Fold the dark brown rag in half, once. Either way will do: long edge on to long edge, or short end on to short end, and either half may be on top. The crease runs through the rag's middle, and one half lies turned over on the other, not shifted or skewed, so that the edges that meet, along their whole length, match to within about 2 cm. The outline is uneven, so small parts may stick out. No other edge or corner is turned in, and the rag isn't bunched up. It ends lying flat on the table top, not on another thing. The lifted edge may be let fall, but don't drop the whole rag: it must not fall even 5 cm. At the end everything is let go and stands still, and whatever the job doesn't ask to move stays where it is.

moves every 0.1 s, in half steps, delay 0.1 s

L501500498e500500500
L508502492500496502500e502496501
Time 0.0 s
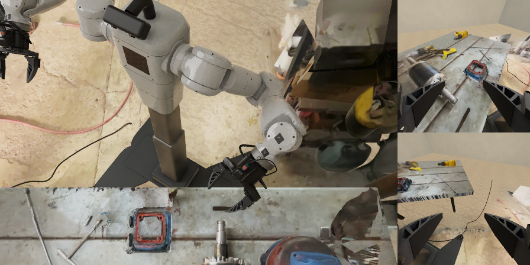C562 R340736424487559420401499515089e410705524 L515736317434559453441499581090e558737415

L520504481501492504500e505492503
L531508472503486505500e509488504
L543512465504482507500e512484506
L555516461504478509500e514480507
L568522456506474509500e516478507
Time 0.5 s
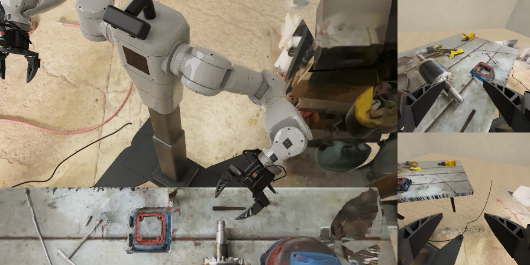C562 R340736424487559420401499515089e410705524 L523736310437556446432495573090e560735416

L581528452509470510500e518474506
L595532449509464510500e520472506
L610540452510460508500e520468508
L624546459512456507500e520466506
L640552466514452507500e520466506
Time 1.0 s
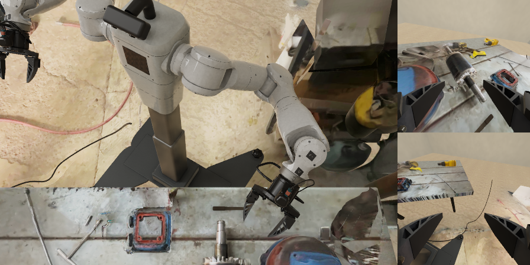C562 R340736424487559420401499515089e410705524 L547743297452554431414484548090e564728417

L651558477515448505500e519464504
L662564491519446504500e519462502
L669568510521446501500e519462502
L674568525520444499500e516462500
L672566544522444499500e516464500
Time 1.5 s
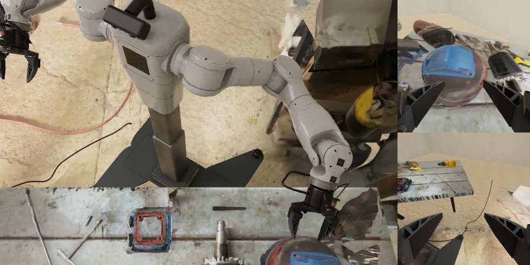C562 R340736424487559420401499515089e410705524 L587758294485563424403476499090e569720418

L670562561524444498500e516464496
L663554575524444497500e514464497
L651548586523448495500e514466497
L637542596523452495500e511468495
L623532599524454497500e511472493
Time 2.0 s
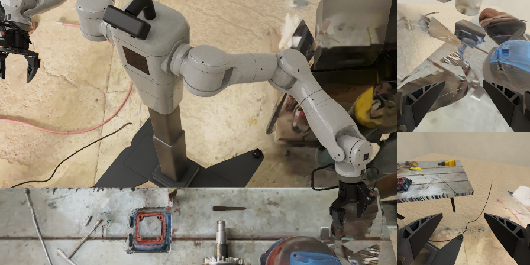C562 R340736424487559420401499515089e410705524 L629771311522577439416483449090e572711418

L607524598522458497500e509474494
L589516590519464495500e507478494
L572510582518470496500e505480497
L554506565514476497500e505484497
L538504551510482498500e503488497
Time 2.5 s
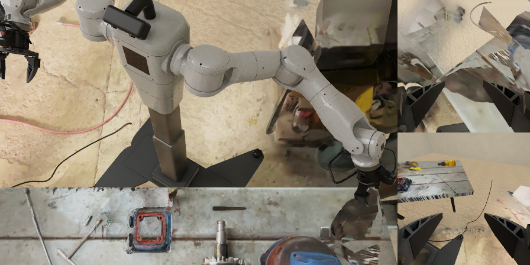C562 R340736424487559420401499515089e410705524 L652776333540584464437496422090e574706416

L521502530506490499500e502492500
L509500512e500496500
hold
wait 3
L502508501e500500498
L511524504498504500500e502502491
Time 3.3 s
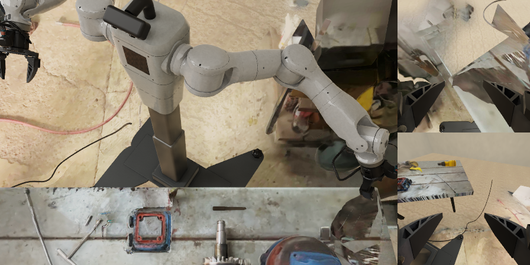C562 R340736424487559420401499515089e410705524 L656777339543585469442500418090e574705416

L520542508498508499500e503502485
L528552516500510498500e503502479
L525550521500514498500e505502476
L521538522501514498500e504502481
L512524518504508499500e503502487
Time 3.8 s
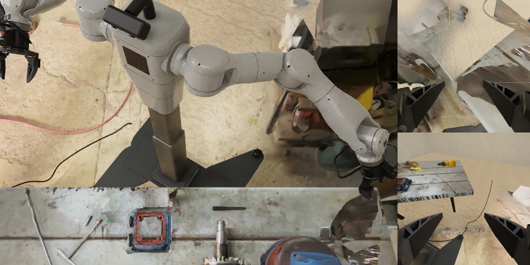C562 R340736424487559420401499515089e410705524 L662786342541583464435499424090e575705412

L505510505e500502492
hold
hold
hold
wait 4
L500502500500500500460
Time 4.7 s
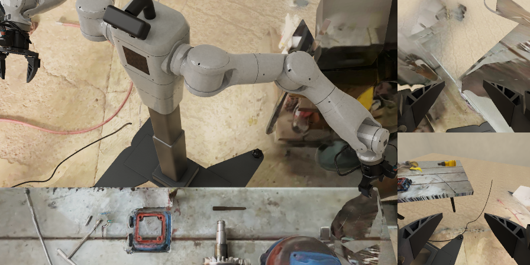C562 R340736424487559420401499515089e410705524 L663789343541584464433500425090e575705410

L500504500500500500460
L500506500500500500465
L500506500500500500484
L500506500500500500494e495520503
L500506500e495522503
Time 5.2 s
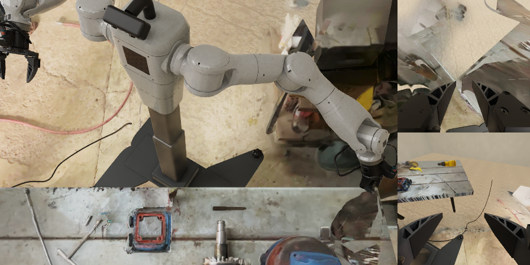C562 R340736424487559420401499515089e410705524 L663790343541584464433501426043e575706410

L497506497
L498506500
L500506502
L501506504
L500506502
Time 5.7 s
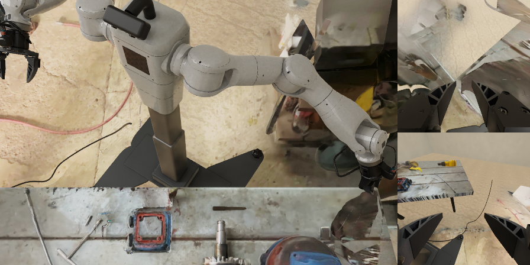C562 R340736424487559420401499515089e410705524 L663791343541584464433500426043e575709410

L500506500
L500506500
L500506500
L500508500
L498508500e496514499
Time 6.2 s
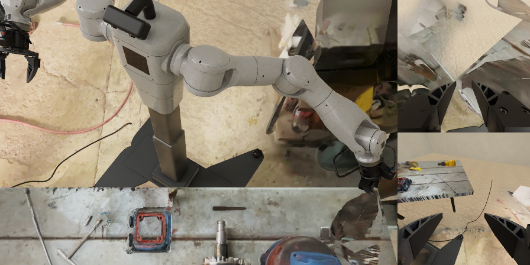C562 R340736424487559420401499515089e410705524 L663792343541584463433500425043e575709409

L500500500
L500500500500500500500
hold
hold
L499504502
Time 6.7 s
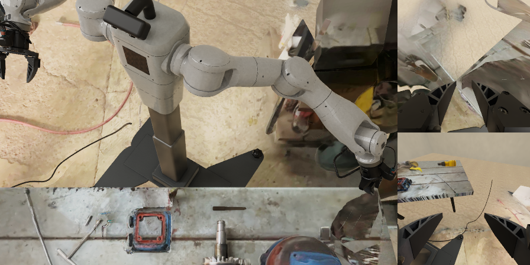C562 R340736424487559420401499515089e410705524 L664792342542583464433501426042e574711409

L499506502
L499504502500500500460
L499504502500500500460
L501504506502500500472
L501504504502500501491
L500500502500500500492
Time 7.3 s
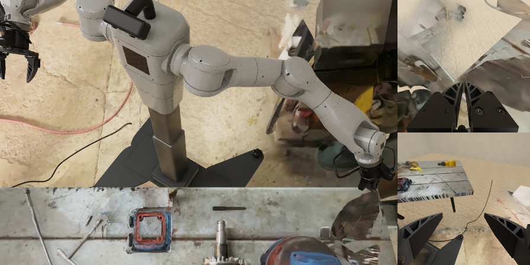C562 R340736424487559420401499515089e410705524 L663793342541583463433501426009e574711409

L500500502500500500492
L500500502500500500492
L493468497
L487436495
L477412479
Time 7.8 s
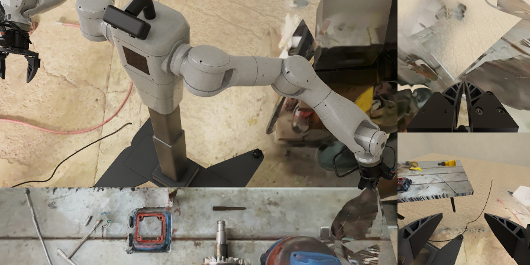C562 R340736424487559420401499515089e410705524 L662790343541584464433501426009e574710411

L466406467
L453408449500498498492
L445412441
L462444453e503484503
L489478478e503480503
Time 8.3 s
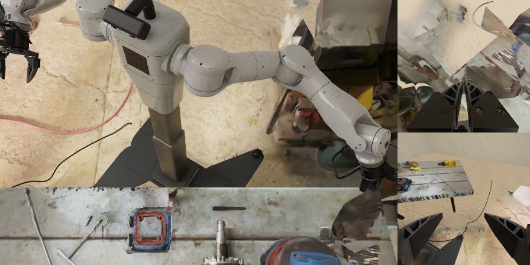C562 R340736424487559420401499515089e410705524 L652770334542584466434502425009e574706417

L505496503
hold
L499496496
L499496496
L499498496
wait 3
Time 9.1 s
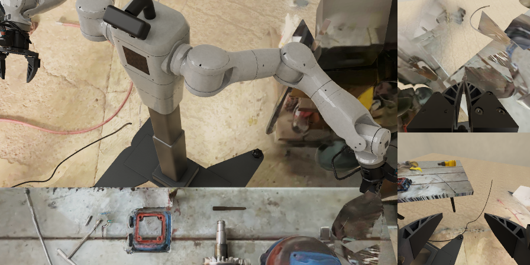C562 R340736424487559420401499515089e410705524 L651768333542584465434502425009e574704417

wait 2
L494494491
L486490483502498500492
L480486478
L478486476500498500492e503490495
L481486480e503486495
L483486481
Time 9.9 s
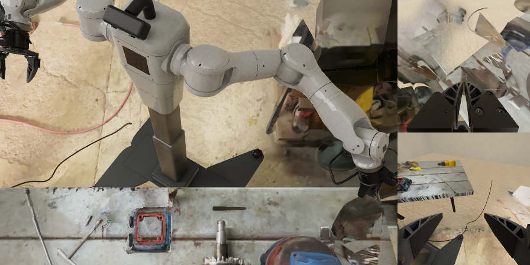C562 R340736424487559420401499515089e410705524 L648766329543584466436502424009e575704416

L483486481501498498492
L486488483
L483494479
L483496479502498500492
L480498476502496500492
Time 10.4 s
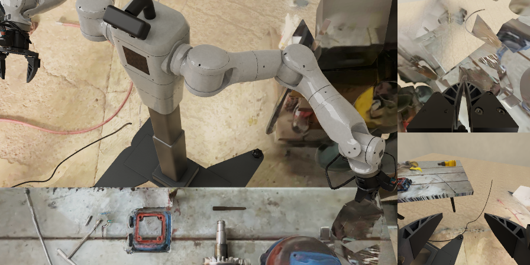C562 R340736424487559420401499515089e410705524 L644763325544584468437504423009e575703414

L480498474
L478500476502498500492
L480500476503498497492
L480500476503498497492
L480504478
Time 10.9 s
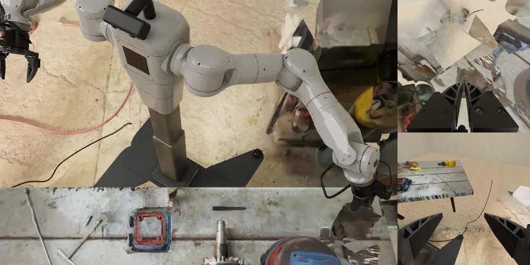C562 R340736424487559420401499515089e410705524 L639763319546584471439506421009e576704410

L480508478502496500492
L480512478
L480512474504498499492e498518474
L482512477504496499492e498518474
L480510474502496500492
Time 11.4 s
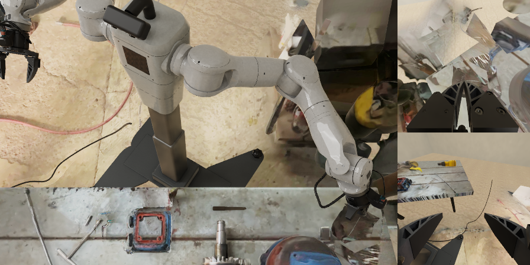C562 R340736424487559420401499515089e410705524 L635764314548584475442509419009e576706405

L483516479
L486520483504498499492
L487522487506496499492
L486520483504496499492
L487518480502496500492
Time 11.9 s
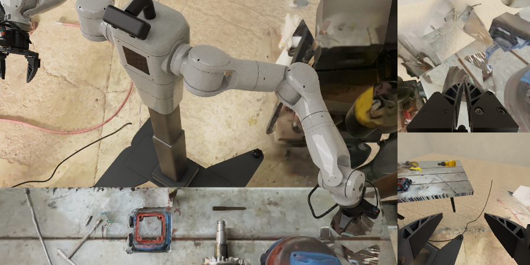C562 R340736424487559420401499515089e410705524 L631768309550584478445511418009e576707399

L490520484504496499492
L491522486
L491524486504498499492
L493520489
L496510493502498500520
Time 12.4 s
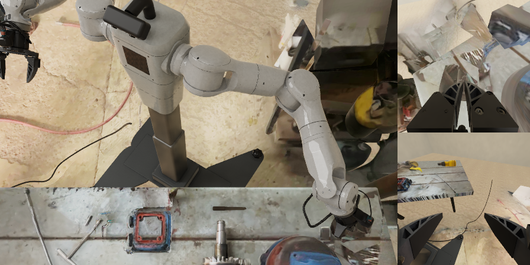C562 R340736424487559420401499515089e410705524 L628774305551584481447514416009e576707394

L500502500500498500520
L500500502500500500516
hold
hold
hold
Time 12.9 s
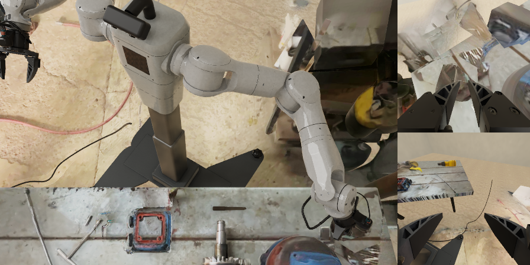C562 R340736424487559420401499515089e410705524 L627774304551584482447514416028e576707393

hold
L496472509500500500540
L488444517500500500540
L480432527498500499540
L476434536500500500529
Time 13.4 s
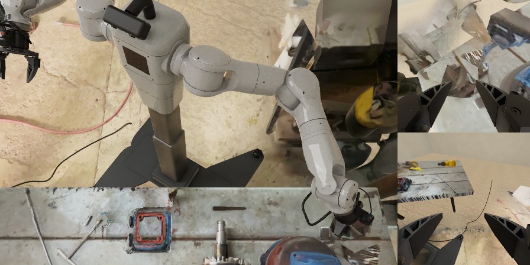C562 R340736424487559420401499515089e410705524 L626767307551584482447514416066e576707395

L485462524500500500517
L497486507498500499506
hold
hold
hold
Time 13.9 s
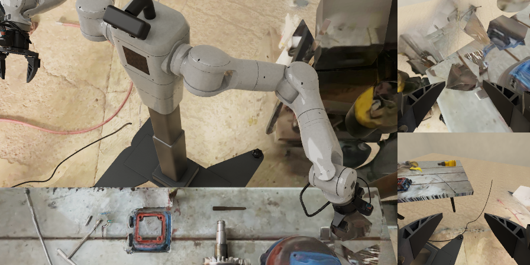C562 R340736424487559420401499515089e410705524 L623761311551584482447514416088e576707401

hold
hold
hold
hold
hold
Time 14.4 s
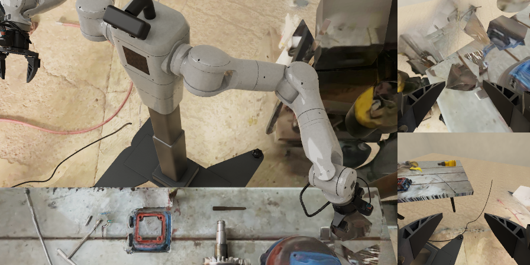C562 R340736424487559420401499515089e410705524 L623761311551584482447514416088e576707401

hold
hold
hold
hold
hold
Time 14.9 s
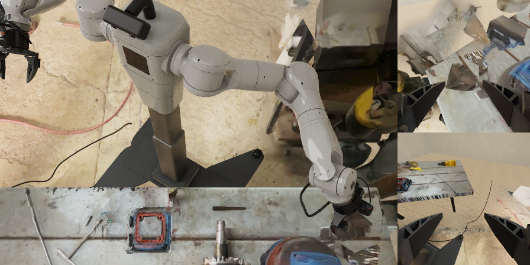C562 R340736424487559420401499515089e410705524 L623761311551584481447514416088e576707401

hold
hold
hold
hold
hold
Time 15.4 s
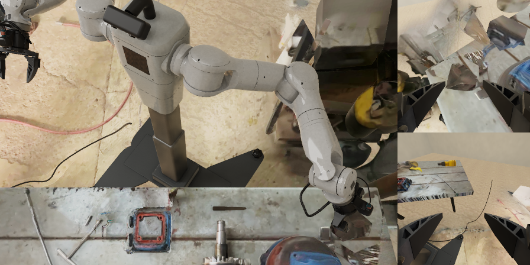C562 R340736424487559420401499515089e410705524 L623761311551584481447514416088e576707401

done
